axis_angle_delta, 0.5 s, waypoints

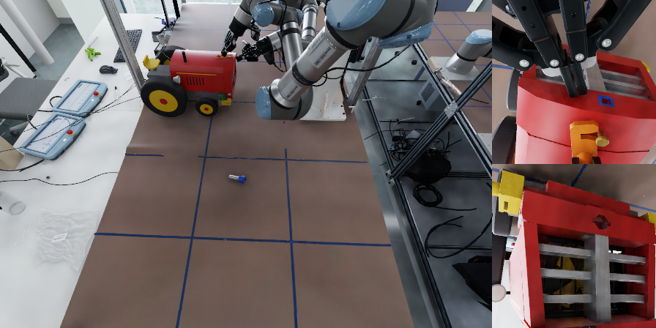R 453 -36 259, 89 37 -27, -39 92 -3, 5. L 521 -14 304, 51 10 -86, -16 99 2, 15. Camera 375 1114 1009, 2 -56 -83, -100 -3 0

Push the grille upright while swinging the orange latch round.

right position: 0.0 0.0 0.0; rotation: -0.51 0.20 -0.84 0.3; gripper: 0.4
left position: 0.0 0.7 -0.1; rotation: 0.00 0.02 -1.00 11.9; gripper: 0.0
